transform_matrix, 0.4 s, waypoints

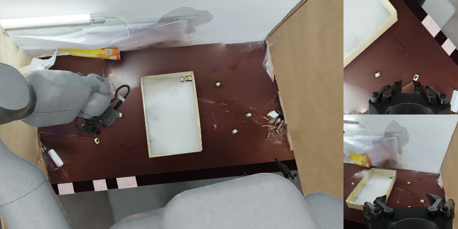R 125 -219 222, 85 13 -51, 14 -99 -2, 89. L 339 179 80, -13 6 -99, -64 75 13, 24. Camera 123 16 1340, 16 -4 -99, -23 -97 0
right matrix: 0.504 0.135 0.853 0.125 0.049 -0.991 0.128 -0.219 0.862 -0.023 -0.506 0.222; gripper: 0.089
left matrix: -0.754 -0.644 -0.134 0.339 -0.655 0.753 0.063 0.179 0.060 0.135 -0.989 0.080; gripper: 0.024

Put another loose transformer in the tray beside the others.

right matrix: 0.507 0.134 0.851 0.126 0.049 -0.991 0.127 -0.219 0.860 -0.022 -0.509 0.223
left matrix: -0.897 -0.396 -0.195 0.337 -0.416 0.906 0.077 0.204 0.146 0.150 -0.978 0.068
